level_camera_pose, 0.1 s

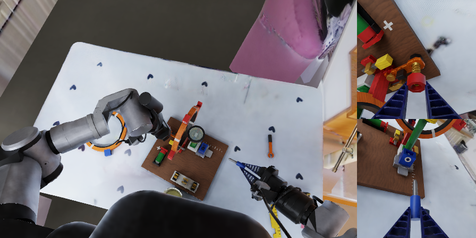R 230 827 146, -64 44 64, 42 -50 76, 15. L -48 840 297, 23 96 15, -53 0 85, 25. Camera 915, 0 93 37, 100 0 0
R557707287436544564542450576015 L488710324523596515447500585025

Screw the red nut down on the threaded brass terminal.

R557707286436544564542450576000 L488711324523596515447500585000
